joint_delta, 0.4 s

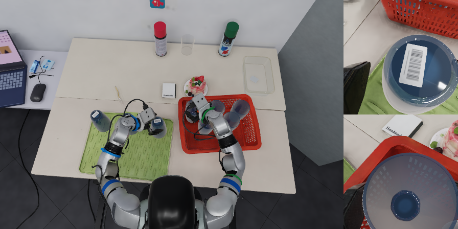R joints -70 -38 29 23 43 60 19, 435 -83 130, 61 46 -65, 61 -80 0, 76. L joints -56 44 -26 13 -24 41 -56, 368 73 109, 32 -73 -60, -91 -42 3, 81. Camera 20 8 1015, 39 0 -92, 2 -100 0

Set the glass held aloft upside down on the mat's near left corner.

R387484456581535582524484 L465463552523446582525501
